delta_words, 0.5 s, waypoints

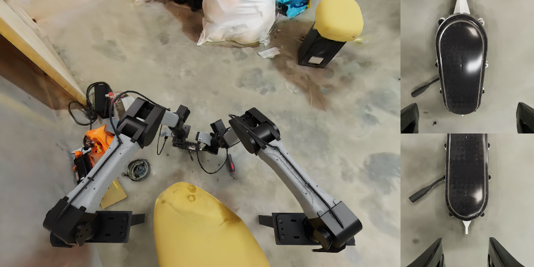R 20 924 312, -55 83 10, 21 2 98, 37. L -90 910 342, 17 98 -3, 21 0 98, 79. Camera 997, 0 92 39, 100 0 0

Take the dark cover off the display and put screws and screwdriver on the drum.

R left 5 down 58 cw 1 close 1 L right 12 down 55 near 9 cw 1 tipleft 1 close 1
